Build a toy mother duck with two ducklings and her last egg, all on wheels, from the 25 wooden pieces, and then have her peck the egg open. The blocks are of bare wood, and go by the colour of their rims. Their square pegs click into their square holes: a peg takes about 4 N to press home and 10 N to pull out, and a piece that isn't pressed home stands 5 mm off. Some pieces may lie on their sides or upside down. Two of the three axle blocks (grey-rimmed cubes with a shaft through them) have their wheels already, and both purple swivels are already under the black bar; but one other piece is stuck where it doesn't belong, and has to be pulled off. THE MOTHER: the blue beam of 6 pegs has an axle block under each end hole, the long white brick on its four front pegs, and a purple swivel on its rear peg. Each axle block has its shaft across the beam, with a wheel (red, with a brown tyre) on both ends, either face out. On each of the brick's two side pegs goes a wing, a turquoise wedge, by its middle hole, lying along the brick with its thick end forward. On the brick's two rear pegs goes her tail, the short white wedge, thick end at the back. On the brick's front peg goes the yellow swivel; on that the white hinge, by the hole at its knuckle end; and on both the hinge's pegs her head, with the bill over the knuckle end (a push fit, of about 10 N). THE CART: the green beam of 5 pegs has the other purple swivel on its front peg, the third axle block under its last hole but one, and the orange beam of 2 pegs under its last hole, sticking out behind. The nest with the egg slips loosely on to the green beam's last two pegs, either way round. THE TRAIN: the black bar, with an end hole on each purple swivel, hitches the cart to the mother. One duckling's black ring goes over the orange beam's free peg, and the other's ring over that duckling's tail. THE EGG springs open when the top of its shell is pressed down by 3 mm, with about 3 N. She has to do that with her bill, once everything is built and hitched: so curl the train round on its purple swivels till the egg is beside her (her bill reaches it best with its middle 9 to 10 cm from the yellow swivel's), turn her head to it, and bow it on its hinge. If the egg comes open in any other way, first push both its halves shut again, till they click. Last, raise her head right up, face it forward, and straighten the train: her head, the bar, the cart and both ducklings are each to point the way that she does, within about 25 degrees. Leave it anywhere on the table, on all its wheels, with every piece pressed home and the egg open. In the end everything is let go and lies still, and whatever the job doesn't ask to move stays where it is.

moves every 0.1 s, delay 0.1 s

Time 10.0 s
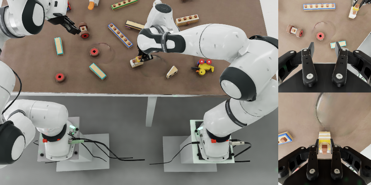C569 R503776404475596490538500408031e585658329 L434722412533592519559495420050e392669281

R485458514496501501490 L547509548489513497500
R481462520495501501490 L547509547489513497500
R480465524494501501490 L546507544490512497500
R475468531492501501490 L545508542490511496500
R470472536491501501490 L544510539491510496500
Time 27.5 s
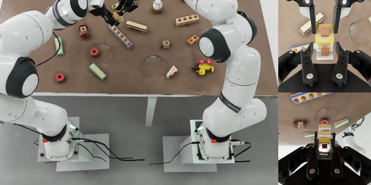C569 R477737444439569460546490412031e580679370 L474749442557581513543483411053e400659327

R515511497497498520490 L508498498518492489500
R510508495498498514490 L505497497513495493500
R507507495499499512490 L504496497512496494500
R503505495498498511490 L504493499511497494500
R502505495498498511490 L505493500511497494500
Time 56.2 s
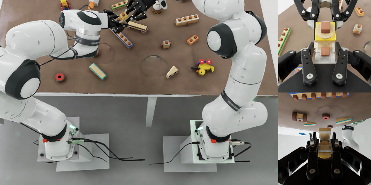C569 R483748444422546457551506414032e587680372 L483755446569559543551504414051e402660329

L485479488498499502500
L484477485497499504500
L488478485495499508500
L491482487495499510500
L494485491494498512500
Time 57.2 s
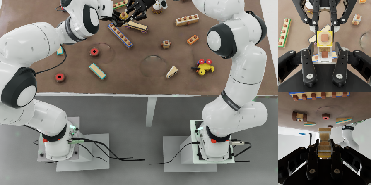C569 R483748444422546457551506414032e587680372 L481747444552578534550504413051e401659323

L503485502493498513500
L504486503493498513500
L505488505493499512500
L507490507494499511500
L508494508495499508500
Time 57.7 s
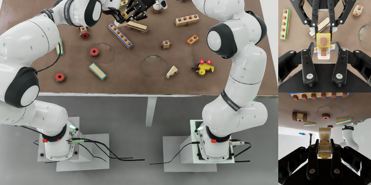C569 R483748444422546457551506414032e587680372 L480742443536589527550505414051e402659323

L509497508496499506500
L508499507497500503500
L507500506
L506499505
L505499504
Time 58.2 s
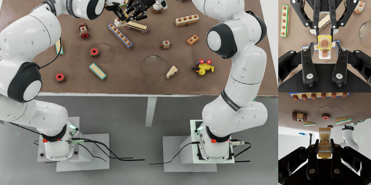C569 R483748444422546457551506414032e587680372 L481741444530592523550505414051e404659327

L505499503
L505499502
L504500502
L502500501
hold
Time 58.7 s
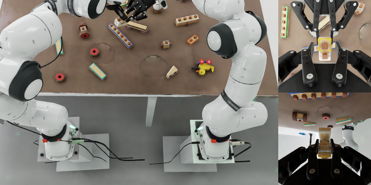C569 R483748444422546457551506414032e587680372 L482740445530593523550505413051e404660328

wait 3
L500501500
L501502500
L502505501
L503507501500499501500
L503508501
L504507502
L504505503
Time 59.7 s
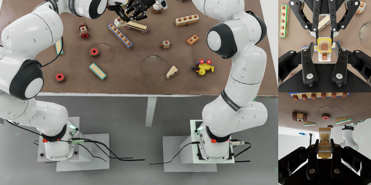C569 R483748444422546457551506414032e587680372 L483742445529593522550505414051e405660329

L503502503
L502501503
L502500503
L502500503
L502500503
L502500503
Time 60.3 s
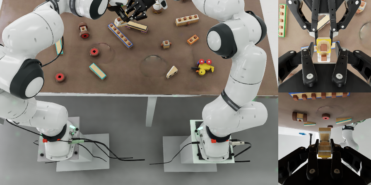C569 R483748444422546457551505414032e587680372 L483743445529593522550505414051e405660330

L502500502
L501501501501500499460
L500501500500500500460
L500501499500500500460
L500501499500500500469
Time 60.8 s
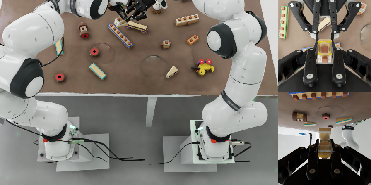C569 R483748444422546457551505414032e587680372 L484743446529593523551505414031e405660330

L500501499500500500470
L500501499500500500470
L499501499500500500470
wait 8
R500502500 L500498499
R501504500 L500496500
R502506501501500499490 L499494500
R503509501 L499492501501500500490
R504511501 L499490501
R505513502501500498490 L499488502502500499490
R506516502 L499486502
R507518502501500497490 L499484502
R508521503501500497490 L499482503503499499490
R509523503501500496490 L499480503503499499490
R510525504501500496490 L499478504503499499490
R511528504502500496490 L499476504504499499490
R512530504502500495490 L499474505504499499490
R512533505502501495490 L499472505505499499490
R513535505502501494490 L499470505505499499490
R514537506502501494490 L499468506505499499490
R515539506502501494490 L498466506506499498490
R516541506503501493490 L498464507506499498490
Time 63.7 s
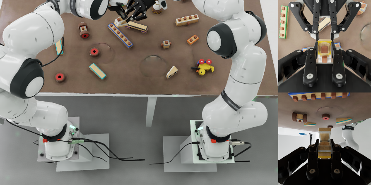C569 R483750445423546457550505414032e587680373 L484742446530593524551506414030e405660330

R511532503502501495490 L497469504504499499490
R506520502502501497490 L496480501
R504513501503501498490 L496487499
R504510502503501498490 L496489498
R504509502503501498490 L496490498
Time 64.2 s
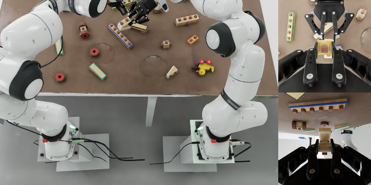C569 R486756445424548456551503414032e587682375 L484736448531591528551509414030e404660328

R504509502503501497490 L496490498
R504508501502501498490 L496490498
R503506499 L496493497
R502503498 L497495497
R502501498 L498499498
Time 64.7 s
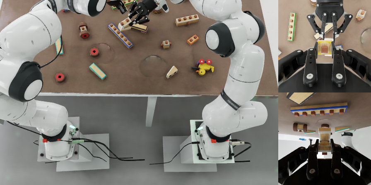C569 R486759446425550458551503414032e587682375 L484734448531591528552509415030e404660327

R502499498
R501497499 L500502500
R501497499 L500502501
R501497499 L500502501
R501498499 L500502501
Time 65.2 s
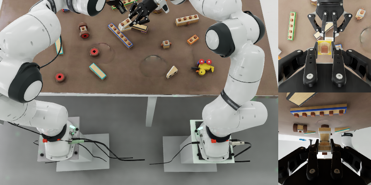C569 R487759446425551458551504414032e587682374 L483733447530591528552509415030e404659327

L501502501
L501502500
L501502500
L501502500
L501502500
L501502500
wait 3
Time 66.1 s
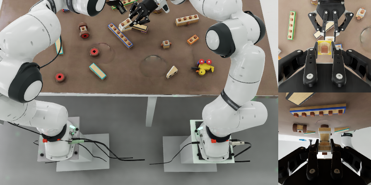C569 R487759446425551458551503414032e587681374 L483734447530591528552509415030e404659327

L502500501
R500503501 L501497500
R501506501 L500494500
R507512493500503498490 L498494495501503500490
R513517486501506497490 L496494490500506501490
R519517473502509495490 L494499484500511502490
R525511462503511493490 L492505479500515503490
R528505457503512493490 L492508476500516502490
R530500453503513492490 L491512473499516501490
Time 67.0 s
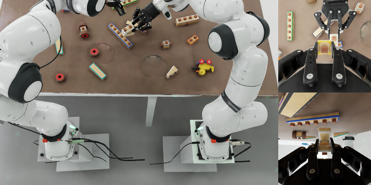C569 R491766440425555464544501410032e588676368 L482736445529592525543511411030e404659326

R531499451503514492490 L492515471499517501490
R532500451504514491490 L492516470498518501490
R525500461503511493490 L494511475499514500490
R524499462503510493490 L495511475499514500490
R522499461503511493490 L495512474499515500490
